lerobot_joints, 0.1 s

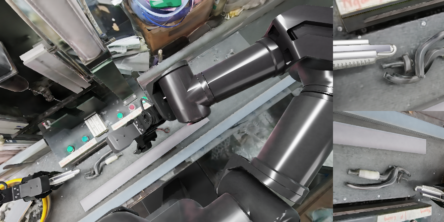R joints 61 -119 -53 -145 -76 32 16, 261 -51 182, -4 61 -79, 100 5 -1, 55. L joints 43 114 10 -122 28 9 -45, 319 289 66, -9 -28 -96, -96 29 1, 30. Camera 192 -151 758, 17 -11 -98, -56 -83 0
{"right_j1.pos": 61.1, "right_j2.pos": -119.3, "right_j3.pos": -52.6, "right_j4.pos": -144.8, "right_j5.pos": -76.4, "right_j6.pos": 31.8, "right_j7.pos": 15.7, "right_grip.pos": 52, "left_j1.pos": 43.0, "left_j2.pos": 114.1, "left_j3.pos": 9.6, "left_j4.pos": -121.8, "left_j5.pos": 27.6, "left_j6.pos": 9.5, "left_j7.pos": -44.9, "left_grip.pos": 28}

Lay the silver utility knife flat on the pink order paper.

{"right_j1.pos": 61.1, "right_j2.pos": -119.3, "right_j3.pos": -52.6, "right_j4.pos": -144.8, "right_j5.pos": -76.4, "right_j6.pos": 31.8, "right_j7.pos": 15.7, "right_grip.pos": 51, "left_j1.pos": 43.2, "left_j2.pos": 114.1, "left_j3.pos": 12.2, "left_j4.pos": -130.1, "left_j5.pos": 34.3, "left_j6.pos": 16.8, "left_j7.pos": -40.1, "left_grip.pos": 13}
